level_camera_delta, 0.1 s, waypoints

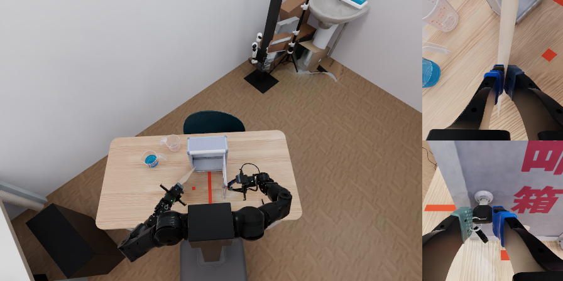R 73 1181 353, -92 39 -6, -6 0 100, 21. L -207 1184 354, 20 58 79, 74 44 -52, 2. Camera 1320, -2 88 47, 100 2 0

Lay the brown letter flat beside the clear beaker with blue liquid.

R500500500500500500497 L461510510498497530498
